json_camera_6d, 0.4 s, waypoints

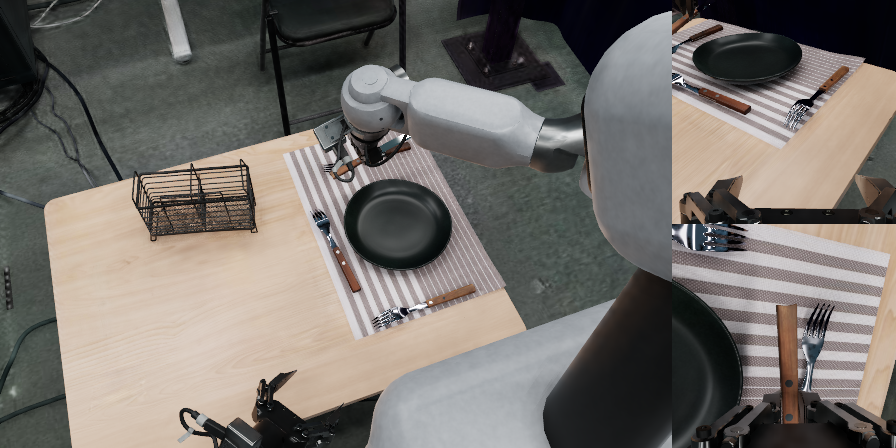R 52 -130 1208, 0 20 98, -48 -86 18, 13. L -28 255 948, 49 -29 82, 81 49 -32, 88. Camera 1036, -1 -54 -84
{"right": {"position": [0.052, -0.130, 1.208], "rotation": [-0.877, 0.471, -0.095, -0.481, -0.859, 0.176], "gripper": 0.013}, "left": {"position": [-0.028, 0.255, 0.948], "rotation": [0.309, -0.826, -0.471, 0.814, 0.486, -0.318], "gripper": 0.088}}

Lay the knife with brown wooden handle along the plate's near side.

{"right": {"position": [0.067, -0.106, 1.173], "rotation": [-0.629, 0.777, 0.037, -0.773, -0.619, -0.139], "gripper": 0.000}, "left": {"position": [-0.029, 0.255, 0.948], "rotation": [0.309, -0.826, -0.472, 0.814, 0.486, -0.317], "gripper": 0.088}}
